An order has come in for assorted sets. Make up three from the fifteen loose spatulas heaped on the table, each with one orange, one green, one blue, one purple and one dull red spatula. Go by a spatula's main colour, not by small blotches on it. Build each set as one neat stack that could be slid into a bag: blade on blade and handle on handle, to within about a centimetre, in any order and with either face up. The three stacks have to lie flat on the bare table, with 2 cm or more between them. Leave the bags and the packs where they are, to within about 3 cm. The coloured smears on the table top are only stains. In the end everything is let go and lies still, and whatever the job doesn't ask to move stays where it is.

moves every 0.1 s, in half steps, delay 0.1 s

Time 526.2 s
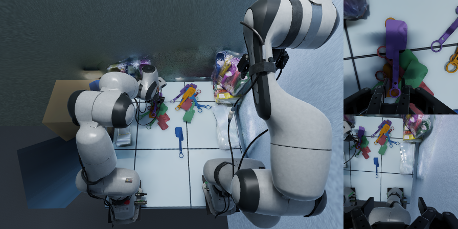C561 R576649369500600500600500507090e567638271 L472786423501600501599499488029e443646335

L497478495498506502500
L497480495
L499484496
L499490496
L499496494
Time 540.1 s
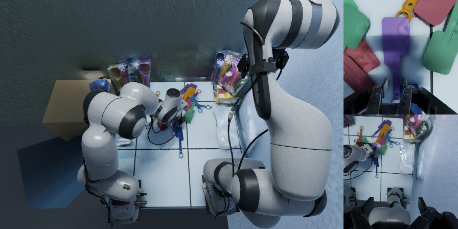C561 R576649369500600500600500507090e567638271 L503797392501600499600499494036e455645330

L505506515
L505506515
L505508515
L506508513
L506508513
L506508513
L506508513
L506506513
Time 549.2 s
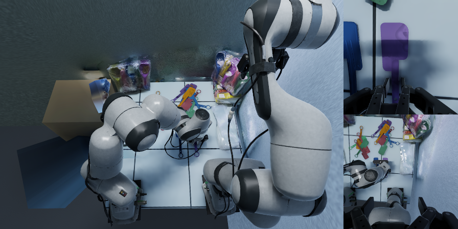C561 R576649369500600500600500507090e567638271 L536798361500600497600500508029e467646324

L496474499
L487456506498510500500
L477440512498522500500
L451426531498552500500
L429418549500578500500
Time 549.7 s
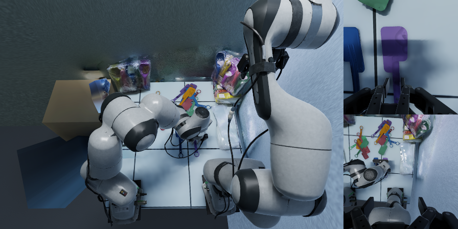C561 R576649369500600500600500507090e567638271 L535796363500600497600500502029e465645324

L401428568500598500500
L410446554500580498500
L399460556500586498500
L421472531498568500500
L409478539498582500500
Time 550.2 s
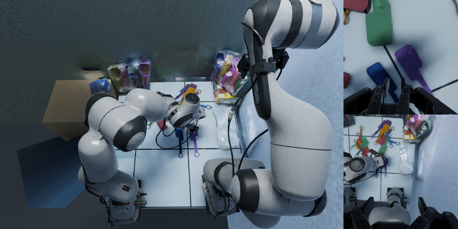C561 R576649369500600500600500507090e567638271 L521787378498600498587500451029e457641321

L425480528500566500500
L410480546500582498500
L424480534502568500500
L407482551502582498500
L423484540502568500500
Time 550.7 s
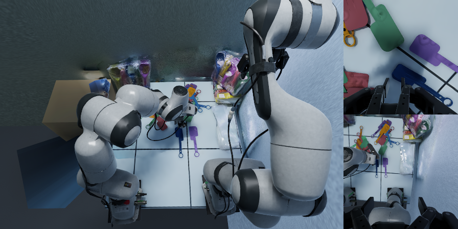C561 R576649369500600500600500507090e567638271 L507786388498600498557499418029e452641323

L406484555504584499500
L424486544504570501500
L411486560504584499500
L429486551504570499500
L415486569505584497500
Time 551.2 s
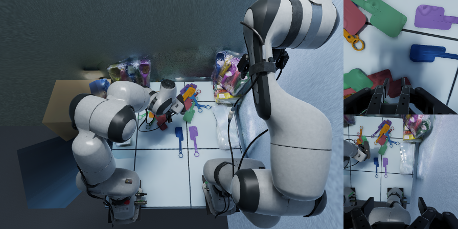C561 R576649369500600500600500507090e567638271 L494786396498600498518498402029e447641324

L432488558504568499500
L419490572505584497500
L438496559502568498500
L424500575502584498500
L439502562500570498500
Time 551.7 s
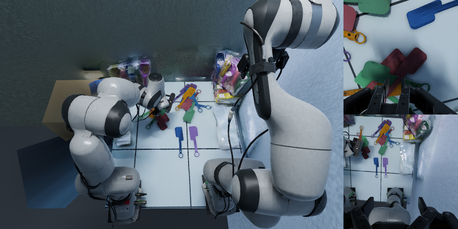C561 R576649369500600500600500507090e567638271 L479784407499600499472499404029e442641326

L434502567500580498500
L432502568498590498500
L444500556498580498500
L457500545498564498500
L481500527498540500500
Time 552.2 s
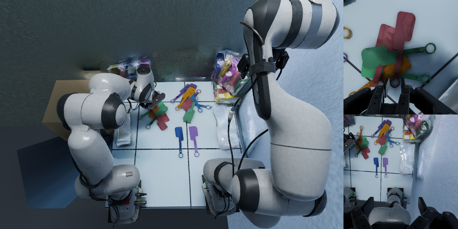C561 R576649369500600500600500507090e567638271 L464784420500600500427500432029e436644332

L498498512498524500500
L506496503498514500500
L506494499500510500500
L502492498500508500500
L500492500500508502500
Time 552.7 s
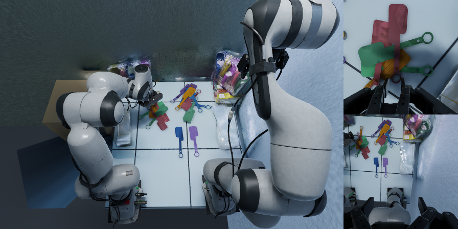C561 R576649369500600500600500507090e567638271 L463785423500600500420500440029e434645334

L498494500500506502500
L496494499
L498496500
hold
hold
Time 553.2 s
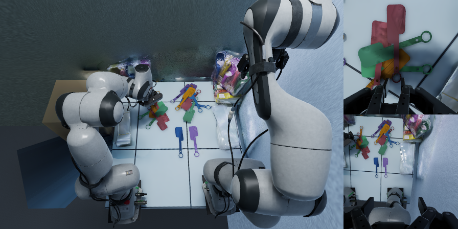C561 R576649369500600500600500507090e567638271 L463784423500600500418500442029e434645334

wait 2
L503508494500500500507
L506518489500500500507
L515534474500498500507
L526548460
L528556459
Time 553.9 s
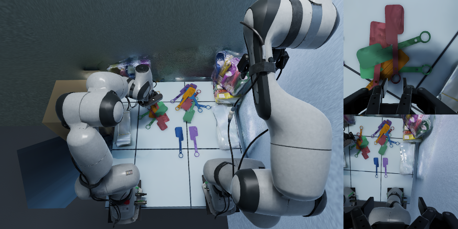C561 R576649369500600500600500507090e567638271 L463785421499600499417499444035e434645334

L529558467502494498500
L522550480503494496500
L514542491505494497500
L507534497504494499500
L504530499504494499500
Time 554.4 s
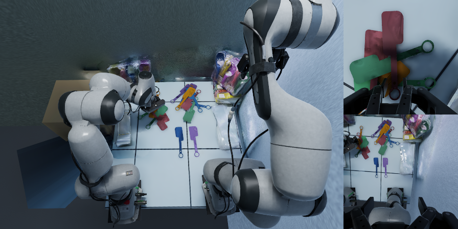C561 R576649369500600500600500507090e567638271 L466793417500600498417499444035e434647337

L506526499504494499500
L506524499504494499500
L508520500504494499500
L508518500504494499500
L508514500504494499500
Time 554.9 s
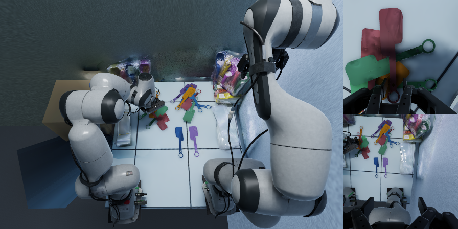C561 R576649369500600500600500507090e567638271 L466795416500600498417498444035e434648338

L508514502504494499500
L506512501504492499500
L506512501504492499500
L507512497504494499500
L505510495
L503506496
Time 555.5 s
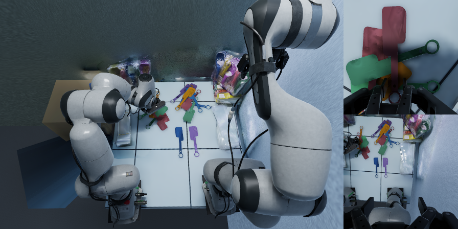C561 R576649369500600500600500507090e567638271 L467796417500600500418500442035e435648339

L498500498
L498496500
L498496502
L498496500
L498496500
L498496500
L498496500
L498496500
L498496500
L498496500
L498498500500500502464
L498498500500502502464
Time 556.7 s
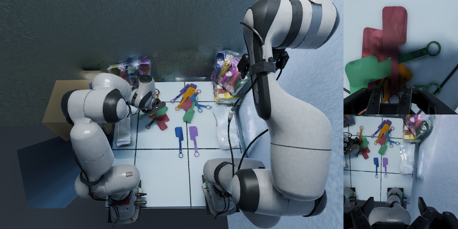C561 R576649369500600500600500507090e567638271 L467797417500600500419500442035e435649339

L498500500500500502465
L498500500498500500481
L498500500498500500487
L498500500498500500487
L498490500498500500487
L498480500
L498462498
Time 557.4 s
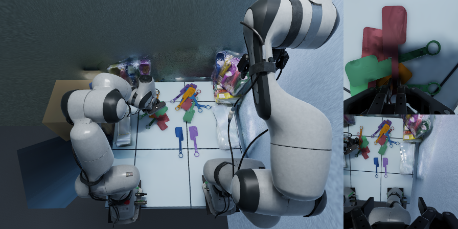C561 R576649369500600500600500507090e567638271 L467797417500600501419500442013e435648339

L501448496
L503442493
L506442491
L504452489
L505466487496504497490
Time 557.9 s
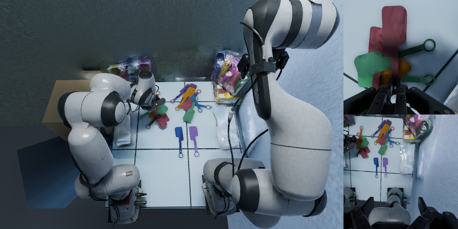C561 R576649369500600500600500507090e567638271 L466788418499600502419500441013e435645334

L505478485494504497490
L505488485494504497490
L507494485495504495490
L507498487495502495490
L507498487495502495490
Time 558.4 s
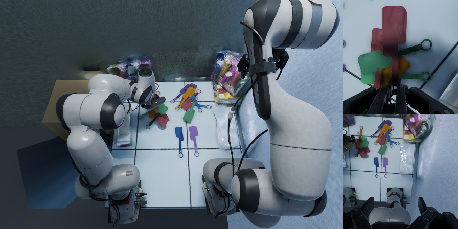C561 R576649369500600500600500507090e567638271 L466785418498600502419499441013e436643331

L506498489495504495490
L508498489495504495490
L506498491
L503498494
L501498496
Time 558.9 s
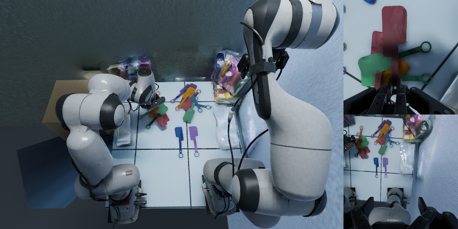C561 R576649369500600500600500507090e567638271 L466785417500600500419500442013e436643331

hold
hold
hold
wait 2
L509498494500490500490
L519498487500480500490
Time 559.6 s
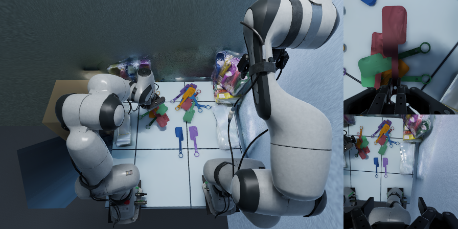C561 R576649369500600500600500507090e567638271 L467784416500600500418500442013e436643330

L549496469500454500490
L574496453500430502490
L611494430502408502490
L593494441502426502490
L605494433504420503490
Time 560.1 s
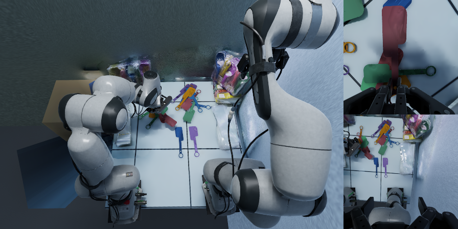C561 R576649369500600500600500507090e567638271 L477784409501600498442499419013e439642328

L568494456504440501490
L584498447504424501490
L565500462504440499490
L590500448504424499490
L573500461504440499490
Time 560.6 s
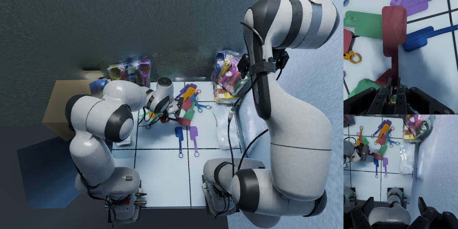C561 R576649369500600500600500507090e567638271 L493784398500600498480498402013e445640324

L593500449504426499490
L572500463506442499490
L593500451506426499490
L572500463506442499490
L593500451506426499490
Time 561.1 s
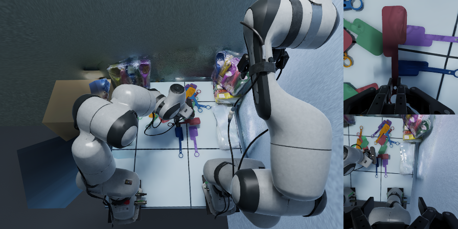C561 R576649369500600500600500507090e567638271 L508784387500600498521498402013e450640321

L574500465506442499490
L595500453506426499490
L577500468507440497490
L598500458507426497490
L583500473505442497490
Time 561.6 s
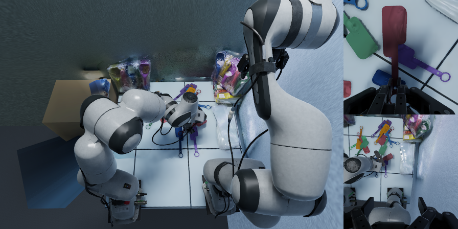C561 R576649369500600500600500507090e567638271 L522784376500600499558499419013e455640319

L603502463504428499490
L586504476504442499490
L605512461502426498490
L587516472502442500490
L608522458502426502490
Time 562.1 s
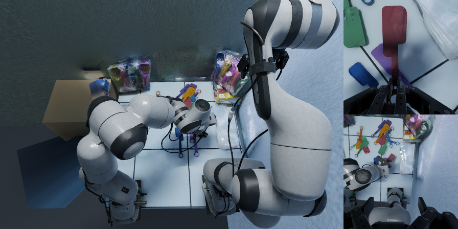C561 R576649369500600500600500507090e567638271 L537782366502600501586499448013e459640316

L587522472502442502490
L593536471502432502490
L598550470502424502490
L584568478503432505490
L572584486503446505490
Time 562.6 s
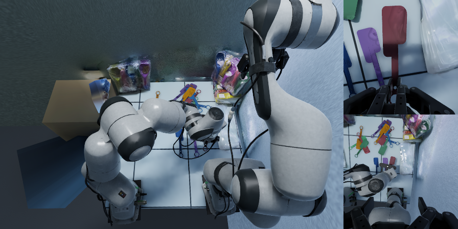C561 R576649369500600500600500507090e567638271 L550783357502600501599498484013e466643316

L551582502504468503490
L536574515504482501490
L528558524506490499490
L524546525506494499490
L522536523506496499490
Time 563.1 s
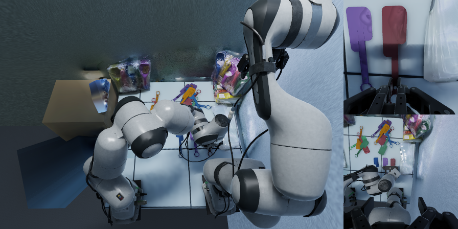C561 R576649369500600500600500507090e567638271 L556793352499600499600501506013e474649321

L523532519506496499490
L523532517508498500490
L524532515508498500490
L524530515508498500490
L524528515506498499490
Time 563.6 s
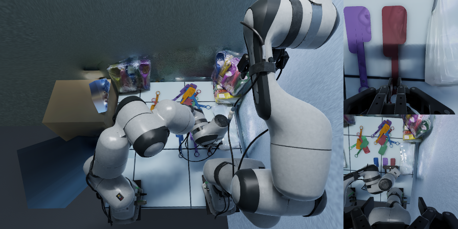C561 R576649369500600500600500507090e567638271 L556796353499600499600501506013e475650322

L523526517506496499490
L523524517506496499490
L523524517506496499490
L520522512
L515518507
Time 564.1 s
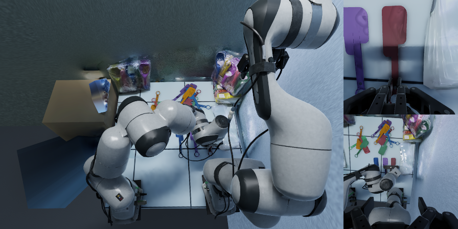C561 R576649369500600500600500507090e567638271 L557797354499600501600501507013e477651322

L507510503
L500500500
L500500500
hold
hold
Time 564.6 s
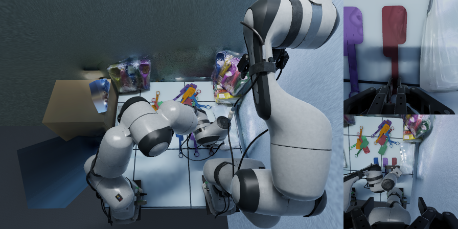C561 R576649369500600500600500507090e567638271 L559798355500600502600500508013e479653323

hold
L496500499
L496500499
L496496499
L496490499
L496490499500500500516
L496490499500500500516
L496490499500500500516
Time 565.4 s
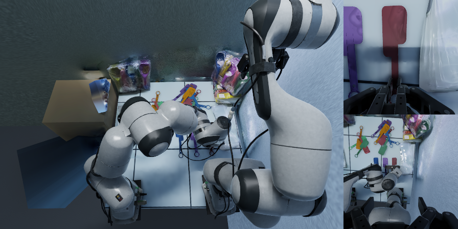C561 R576649369500600500600500507090e567638271 L560798355500600502600500508017e479653323

L496490499500500500508
L496482499
L496474499
L485456503500504500507
L474442507500506500507
L442430517498514502507
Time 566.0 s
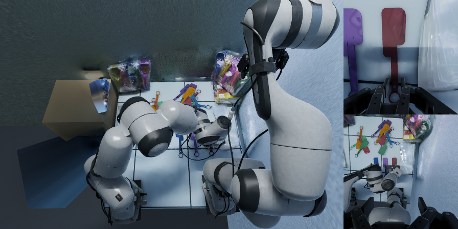C561 R576649369500600500600500507090e567638271 L560797355500600503600499508032e477652322

L410426523496522501500
L365434533495528503500
L331442540494532501500
L310458543494534501500
L306468544496536501500
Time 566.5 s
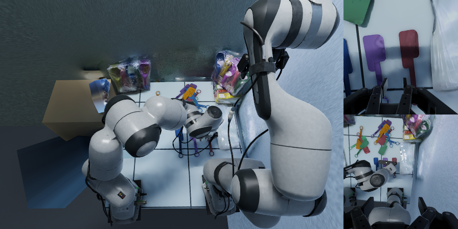C561 R576649369500600500600500507090e567638271 L545787365500600503600501494036e467645320

L310476543496536499500
L319482540498536498500
L323486541499536496500
L324488545499536496500
L326488546499536496500
